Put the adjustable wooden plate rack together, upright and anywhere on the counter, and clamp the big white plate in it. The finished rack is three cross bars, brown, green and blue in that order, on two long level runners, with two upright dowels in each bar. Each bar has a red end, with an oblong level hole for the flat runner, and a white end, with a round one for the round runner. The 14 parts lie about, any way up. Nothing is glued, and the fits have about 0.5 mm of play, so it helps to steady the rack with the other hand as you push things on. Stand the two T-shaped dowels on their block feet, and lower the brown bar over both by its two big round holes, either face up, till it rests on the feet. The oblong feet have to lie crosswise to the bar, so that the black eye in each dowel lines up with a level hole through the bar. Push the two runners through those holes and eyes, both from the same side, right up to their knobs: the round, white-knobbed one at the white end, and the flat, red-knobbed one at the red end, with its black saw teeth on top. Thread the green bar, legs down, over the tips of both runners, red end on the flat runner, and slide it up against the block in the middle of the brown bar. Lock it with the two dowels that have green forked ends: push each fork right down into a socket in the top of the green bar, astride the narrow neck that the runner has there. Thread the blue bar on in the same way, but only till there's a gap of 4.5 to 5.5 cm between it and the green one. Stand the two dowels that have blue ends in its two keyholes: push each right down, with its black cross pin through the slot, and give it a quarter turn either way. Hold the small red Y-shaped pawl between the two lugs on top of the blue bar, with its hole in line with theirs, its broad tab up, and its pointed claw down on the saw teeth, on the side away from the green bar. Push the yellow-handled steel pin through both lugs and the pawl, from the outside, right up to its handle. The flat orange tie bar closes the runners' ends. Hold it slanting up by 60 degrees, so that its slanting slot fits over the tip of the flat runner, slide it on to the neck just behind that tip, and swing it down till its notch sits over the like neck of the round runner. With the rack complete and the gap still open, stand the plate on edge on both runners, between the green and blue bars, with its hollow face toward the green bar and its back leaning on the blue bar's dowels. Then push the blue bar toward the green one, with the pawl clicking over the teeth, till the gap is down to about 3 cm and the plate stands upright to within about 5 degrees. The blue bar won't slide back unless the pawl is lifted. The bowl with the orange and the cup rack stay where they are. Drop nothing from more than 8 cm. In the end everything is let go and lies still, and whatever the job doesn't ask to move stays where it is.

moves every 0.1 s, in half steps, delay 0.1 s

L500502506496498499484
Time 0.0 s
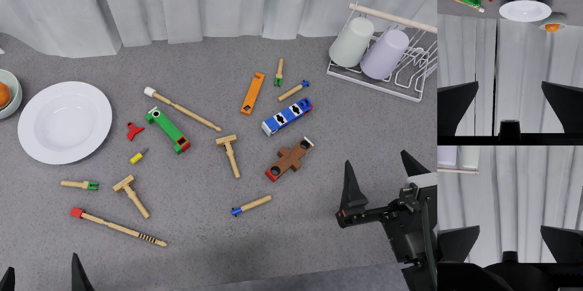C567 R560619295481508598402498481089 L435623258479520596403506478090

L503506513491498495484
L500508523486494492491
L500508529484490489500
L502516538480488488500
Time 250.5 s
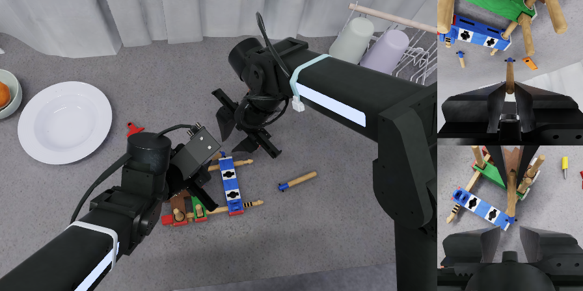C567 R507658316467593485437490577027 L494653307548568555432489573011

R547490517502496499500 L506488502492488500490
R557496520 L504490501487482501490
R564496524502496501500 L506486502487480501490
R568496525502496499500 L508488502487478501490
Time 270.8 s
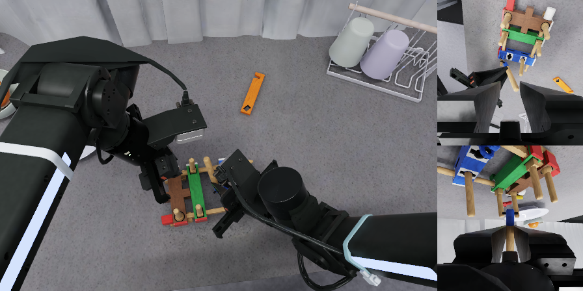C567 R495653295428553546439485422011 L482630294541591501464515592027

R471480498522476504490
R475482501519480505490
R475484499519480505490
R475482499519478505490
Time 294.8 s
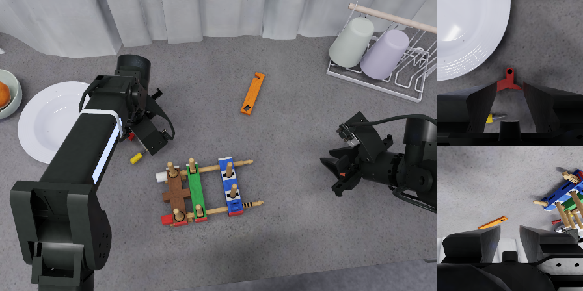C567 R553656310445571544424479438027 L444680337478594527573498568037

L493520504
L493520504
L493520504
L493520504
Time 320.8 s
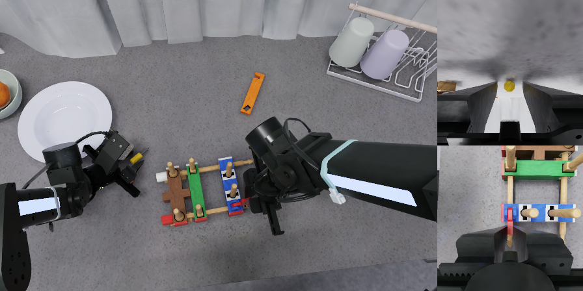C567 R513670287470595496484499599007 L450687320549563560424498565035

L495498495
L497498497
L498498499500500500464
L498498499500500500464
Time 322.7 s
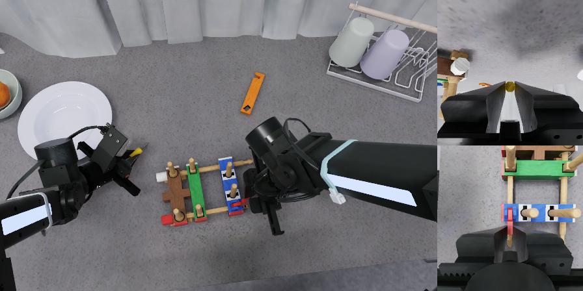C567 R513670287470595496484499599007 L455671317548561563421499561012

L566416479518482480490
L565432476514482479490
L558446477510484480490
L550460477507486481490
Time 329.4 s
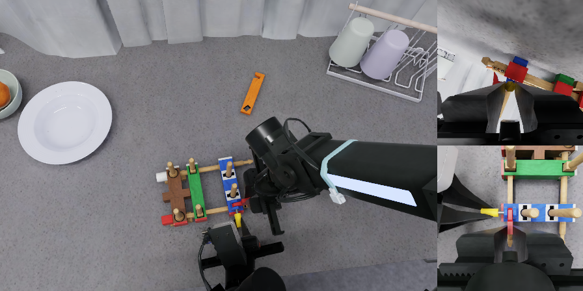C567 R513670287470595496484499599007 L508675283501547588409538482013

L496502513
L497502512
L497502510
L498502508
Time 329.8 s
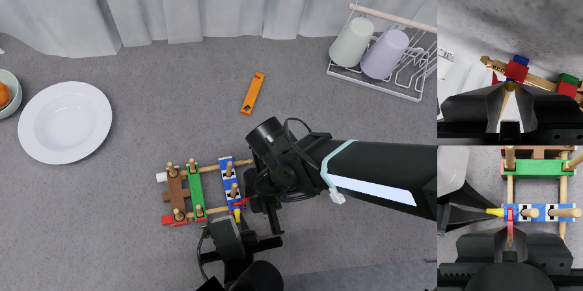C567 R513670288470595497484498599007 L508675285502547588409538482013

L496502505
R499500496 L497502503
R499500496 L497502503
R499500496 L497502503
R499500496 L497502503
R497500495 L497502503
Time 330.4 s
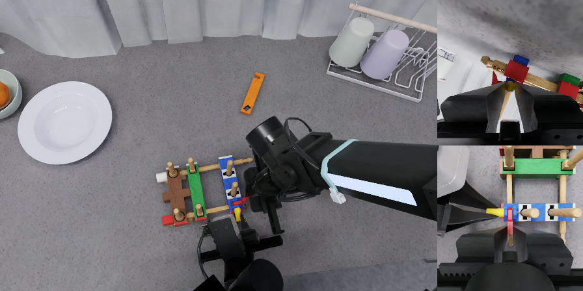C567 R513670288471596497484498599007 L508675285502547588409538482013

R497500495 L498500501
R497498495
R497498495
R499500496
R499500496
R499498496
R499500496
R499500496498500501518 L496502499500498500517
R499500496498500501518 L498502499500498500517
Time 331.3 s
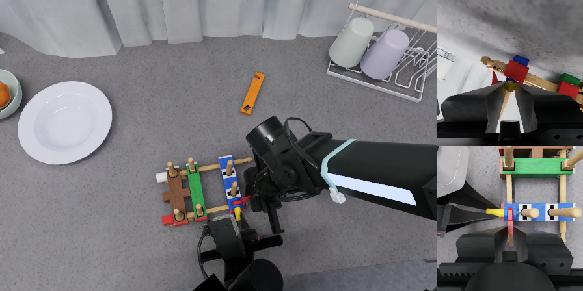C567 R513670287470595496484499599011 L508675285502547588409538482014

R502500501500500500513 L498500499501500498513
R507502519510502494500 L505500495
R507502519510502494500 L505500495
R505502518509502496500 L505500497
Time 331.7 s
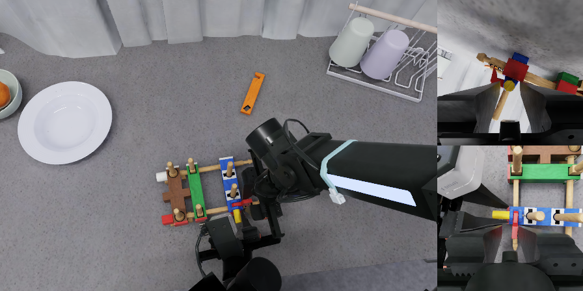C567 R513670286469595493483502599023 L507675286501547589409538481027

R501500511 L505500497
R500500508
R501500504
R505486504 L499494487
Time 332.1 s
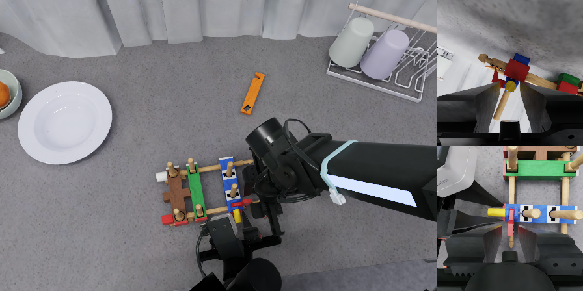C567 R513670287470595496483499599023 L508675286502547588409538482027

R509474505 L501488475
R526462505 L493474471501496502522
R539458502 L483466472505492505522
R558462501 L464470482505490512513
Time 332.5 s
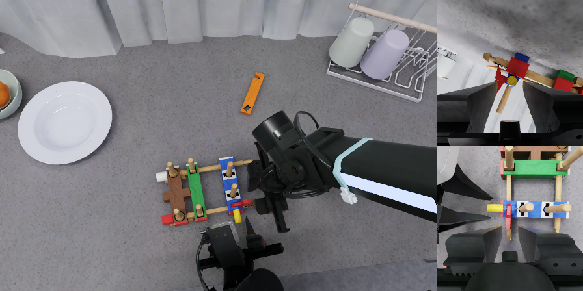C567 R517664289470595498485498599023 L507671280502546589409537482047

R566468500 L451478491503488518500
R557480497 L455484496502488517500
R557486497 L450486501502488523500
R563488497 L439486502502488530500
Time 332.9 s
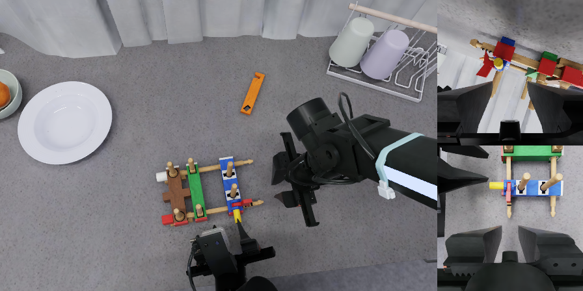C567 R528659290470595497485498599023 L500668279492544589407529477049

R557492497498496499500 L443488503503490526500
R547492494498494499500 L452474509505488528500
R545492496500494500500 L458456517507486533500
R530494496 L455442529504482537500
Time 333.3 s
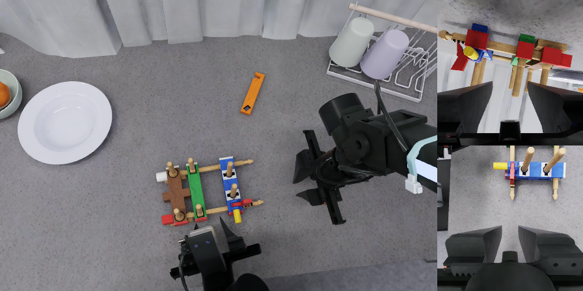C567 R539657290470595497484498599023 L491664281479539589405514471049

R510498494 L453442535500482537500
R499500496 L467462522499488525500
L457478521492490521500
L444482530488488522500
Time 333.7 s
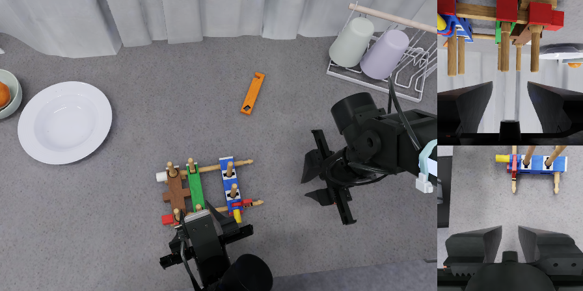C567 R540657290470595497483498599023 L484657286465535587407498464049

L446482531489488518500
L452492532487492511500
L449496542484494504500
L448496544485494502500
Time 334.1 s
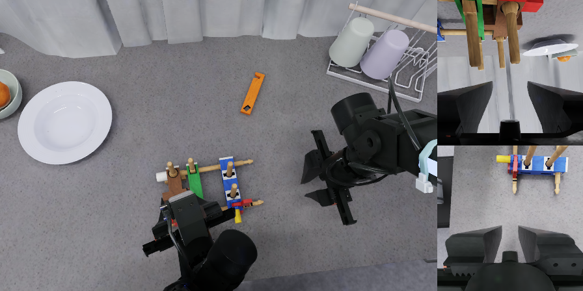C567 R540657290470595497483498598023 L473655293456539581411489457049

L461490551490500497500
L471486560496504493500
L477480562501504490500
L490472566505508489500
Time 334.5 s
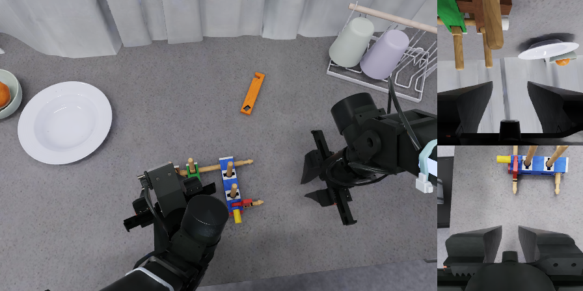C567 R540657290470595496483498598023 L466653303457544579410490457049

L499464570509510490500
L503460573511512489500
L509460571513514491500
L516458569513514491500
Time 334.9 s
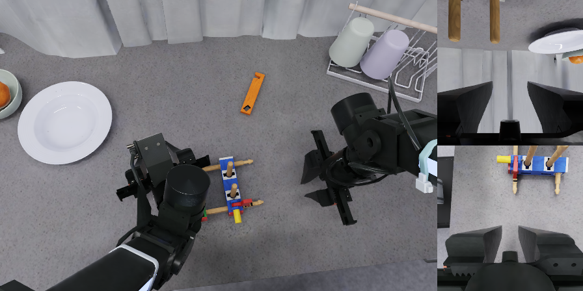C567 R540657290470595496483498598023 L466647316465542584408499462049

L520454570515514492500
L512470545510510494500
L513472543509510496500
L520466553509514496500
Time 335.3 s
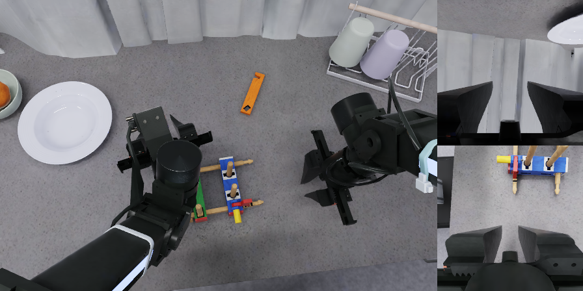C567 R540657290470595497483498598023 L469641325473538589405506469049

L527454566514516495500
L534458565511518499500
L540468565506520500500
L540476559504520501500
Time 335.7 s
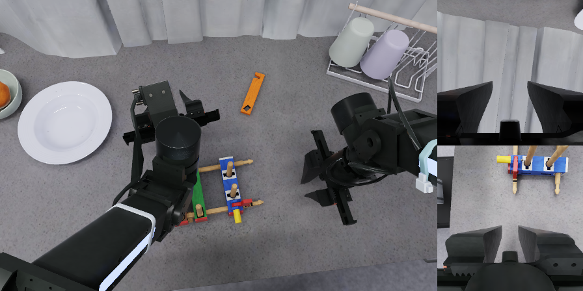C567 R540657290470595497483498598023 L475634337484532593403510479049

L543498555497522503500
L549516555492524506500
L542522545490520508500
L537540533487518509500
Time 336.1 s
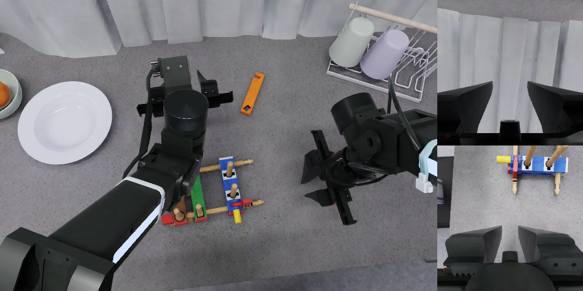C567 R540657290470595497483498598023 L483635347496534594401508492049

L533554530483518510500
L534562526481520509500
L531566521481520509500
L528566520483520510500
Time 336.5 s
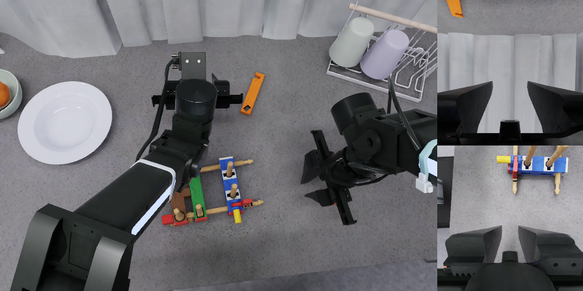C567 R540657290470595497483498598023 L490646352504544590400502503049

L526572518483518510500
L530570519483520508500
L535568522484522506500
L537566523484522504500
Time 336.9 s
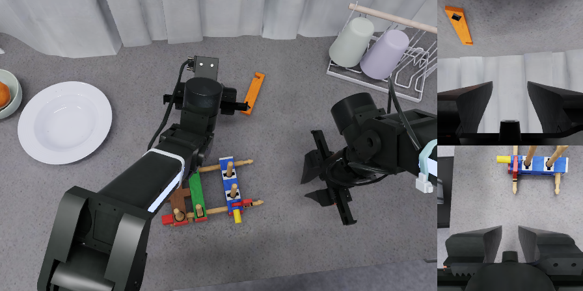C567 R540657290470595497483498598023 L495659355512554584401498515049

L533562517486520505500
L528552510488518505500
L525542509491514504500
L521532508493512502500
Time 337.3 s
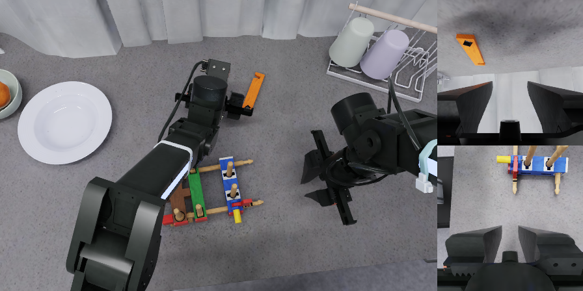C567 R540657290470595497483498598023 L501670358519560577403498525049

L517524507496510501500
L515520504496508501500
L512518503498506501500
L510518501498506501500
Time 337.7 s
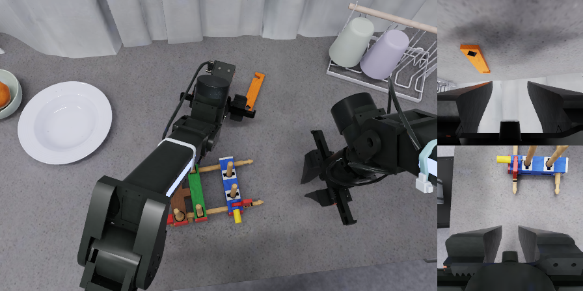C567 R540657290470595497483498598023 L503674359521563575404498529049

L510518501496506499500
L512516501496506499500
L512514501498506499500
L508512500
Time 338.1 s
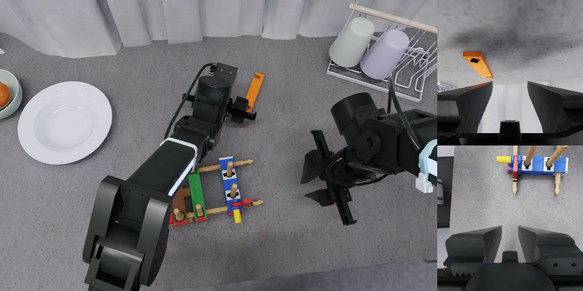C567 R540657290470595497483498598023 L504677359523564573405499532049

L506506502
L505502504
L503500503
hold
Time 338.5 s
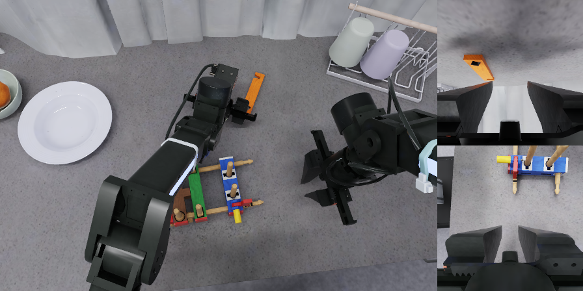C567 R540657290470595497483498598023 L504677359524564573405498532049

L504502501
hold
hold
hold
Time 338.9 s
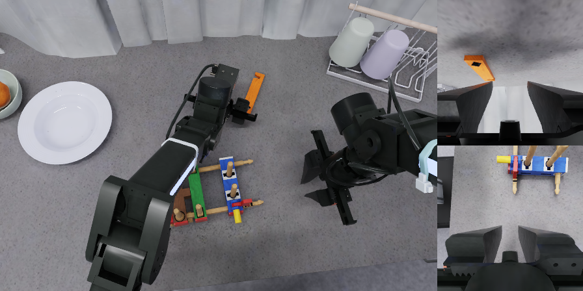C567 R540657290470595497483498598023 L505678359524564573406499533049

hold
L512504493
L525506486
L541510478
L548512476
L543514487
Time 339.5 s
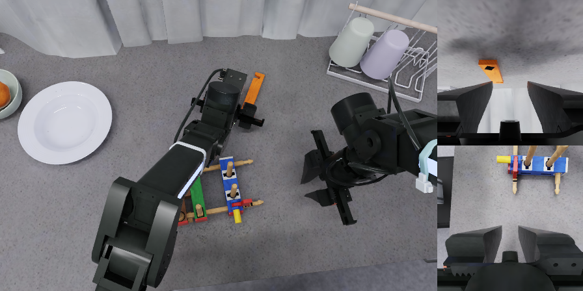C567 R540657290470595497483498598023 L512679355526564572406498535049

L533518495
L512514501
L503510511
L503510519
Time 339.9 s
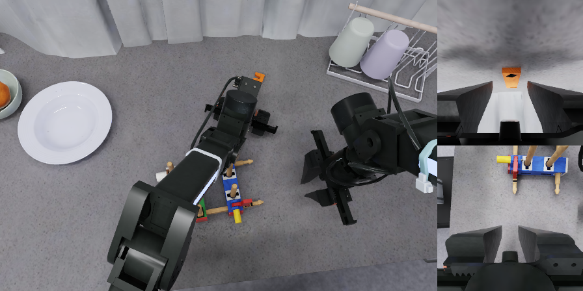C567 R540657290470595497483498598023 L518682355526564572406498535049

L502514515
L499516510
L499512510
L499510512
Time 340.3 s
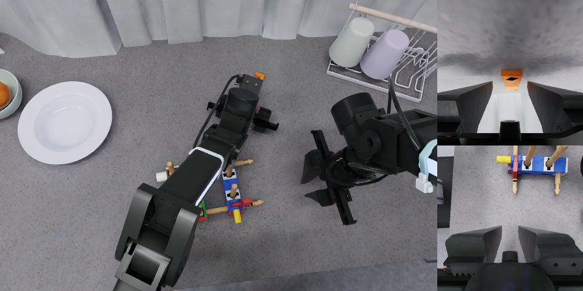C567 R540657290470595497483498598023 L519684357526564572406498535049

L499510510
L497510510
L497510512
L496508507
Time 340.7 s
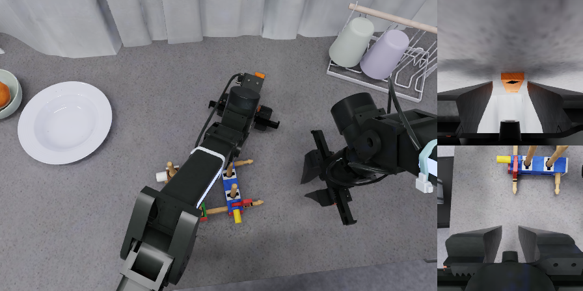C567 R540657290470595497483498598023 L520686359526564572406498535049

L495506503
L495502503
L493502502
L494502500498498499460
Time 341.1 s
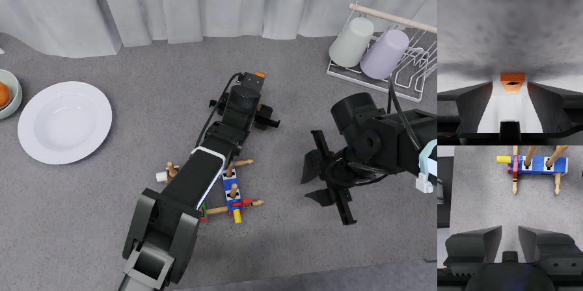C567 R540657290470595497483498598023 L520686359526564572406498535049

L494502500498498499460
L494502500498498499464
L498502499498498499475
L498502499498498501475
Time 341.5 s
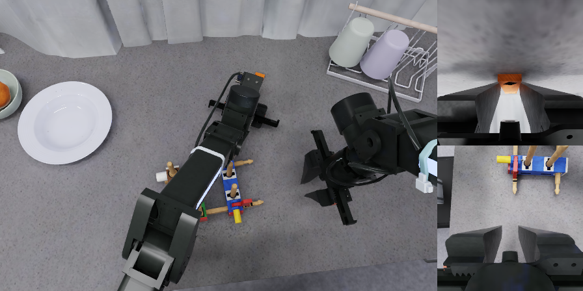C567 R540657290470595497483498598023 L519686360526564572406499534026

L498502499499500502475
hold
hold
hold
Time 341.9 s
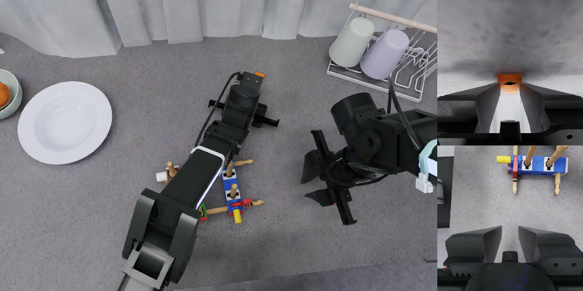C567 R540657290470595497483498598023 L519686360525564572406499534026

hold
R495496503506498502505 L498488499
R491494504512496501505 L498474499
R485488508524494503500 L493458494496506501490
R482486514530492504500 L492446492496512499490
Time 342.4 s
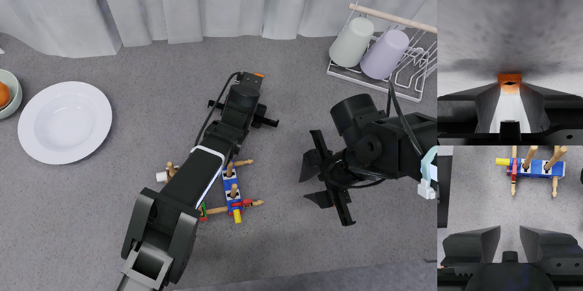C567 R539656290469595502480491598028 L518685358524567570406498534026

R478482519536492504500 L485442486494522498490
R476480520538492504500 L479448478492530498490
R475478522540492505500 L473458461489538495490
R475478524542490505500 L472460451490542493490
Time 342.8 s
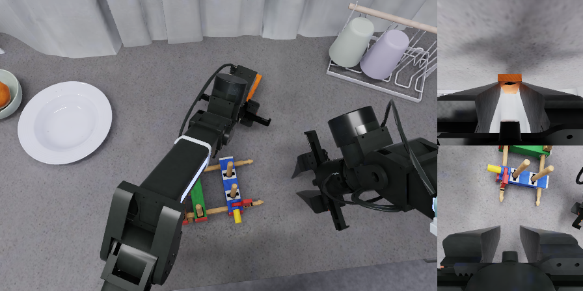C567 R534653292465591521475469592028 L513678353535571561412502548026

R477476525542490505500 L474456443491542489490
R477476525540492505500 L479452440493542488490
R482482520531494502500 L491460458497532489490
R484482519529494502500 L491460456499528487490
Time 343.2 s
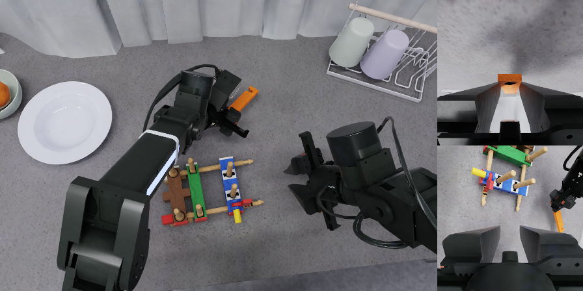C567 R530650294460584538471449581028 L506672344550573546425511565026

R483480518531494502500 L486458444498530485490
R483480518528494504500 L490452445498530483490
R482478520530494504500 L485448448501526482490
R483478518530494504500 L487448440501526480490
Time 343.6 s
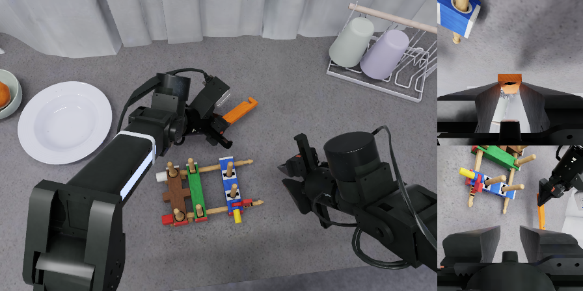C567 R527648296457576548469437571028 L502667333562570536436519574026

R483478518532494505500 L490446439501528480490
R482476520532494505500 L489442441504526478490
R480476519532494505500 L488440437504524476490
R480472519532492505500 L489440435505524474490
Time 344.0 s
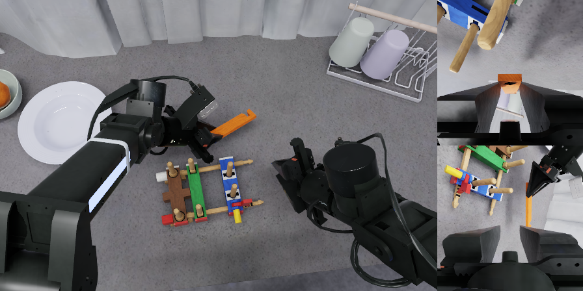C567 R524645298453566558468426559028 L498659321574562526449527582026

R487478515524496503500 L495454457505518481490
R487480515524496503500 L497456460507516481490
R486480513524496503500 L498454456505514481490
R486478515526494503500 L496450455506514479490
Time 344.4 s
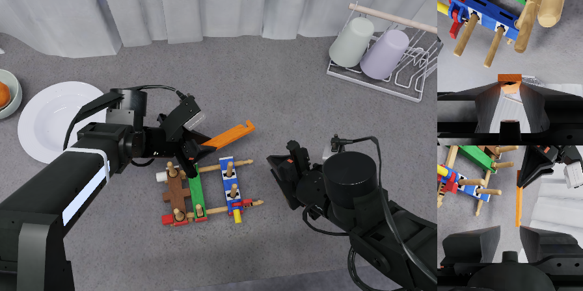C567 R521643299450558564467419548028 L495653313582554520459530586026

R486478515524496504500 L496454463507512481490
R488480513522496504500 L498462468506510485490
R489480511520496503500 L501466475506508487490
R491480510520496503500 L501468480506508487490
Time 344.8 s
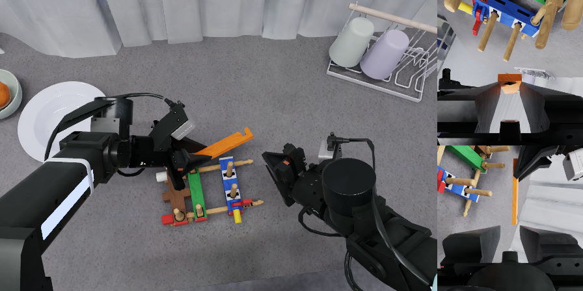C567 R519641301447550568467413538028 L494648307586548518464532588026

R492482508518498503500 L503470482505506489490
R492484508516498502500 L502472484503506488490
R493484509514498502500 L502472486505506489490
R492482508516496502500 L503476490505506491490
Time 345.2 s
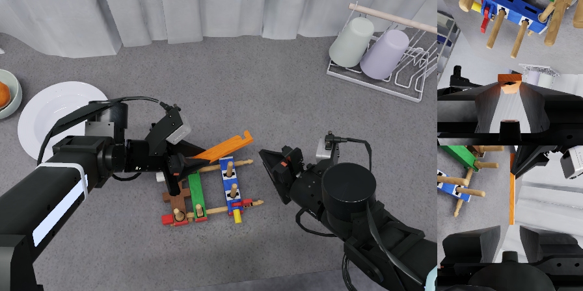C567 R518640302445544571468411531028 L493646305588544517467532589026

R490480508520496503500 L504480495504504495490
R492484506516498502500 L505482495504504495490
R496486505512500501500 L507480498504502495490
R499488504508500502500 L506480500504502495490
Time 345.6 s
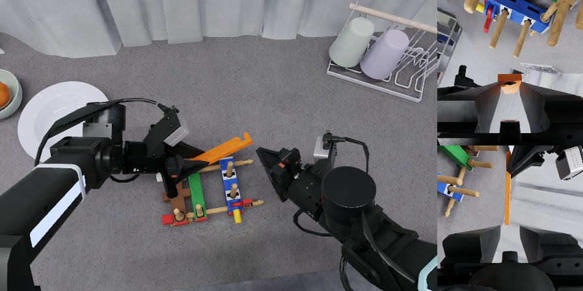C567 R517639302444539573468409525028 L493646304589544516468532589026

R499492504 L506482500504502495490
R499492504 L504486499
R499492502 L504490499
R499494502 L502494499
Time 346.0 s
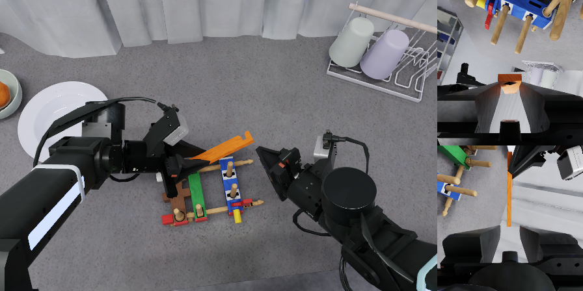C567 R516638303443538573468408523028 L493644304589542516469531590026

R499496502
hold
hold
hold
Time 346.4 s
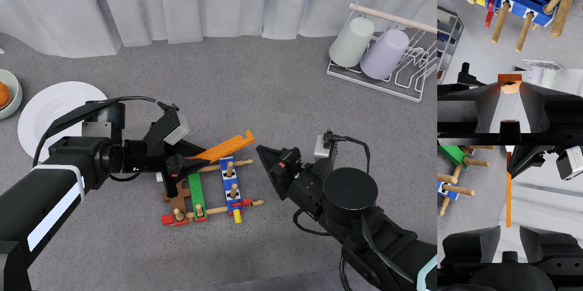C567 R516638303443537574469408522028 L493643304590541516469531590026

R496504505
R490506512
R487508517
R484506519
R487504515
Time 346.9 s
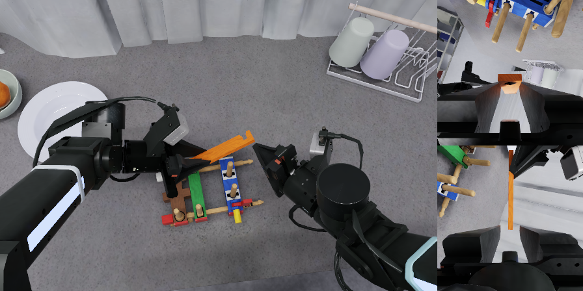C567 R515640305444538573468408523028 L493643304590541516469531590026

R488502513
R490502512
R490504512
R491502510
